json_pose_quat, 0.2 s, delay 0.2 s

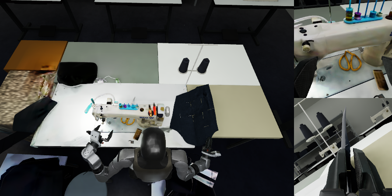R 154 -400 124, 90 -24 37, 0 -84 -55, 9. L 161 284 260, 90 -35 -27, -35 -93 3, 82. Camera -112 42 1145, 49 0 -87, 2 -100 2
{"right": {"position": [0.154, -0.400, 0.124], "rotation": [0.151, -0.506, 0.243, -0.813], "gripper": 0.009}, "left": {"position": [0.161, 0.284, 0.260], "rotation": [0.120, 0.786, -0.135, 0.591], "gripper": 0.082}}

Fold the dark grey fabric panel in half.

{"right": {"position": [0.154, -0.377, 0.139], "rotation": [0.089, -0.519, 0.147, -0.837], "gripper": 0.000}}
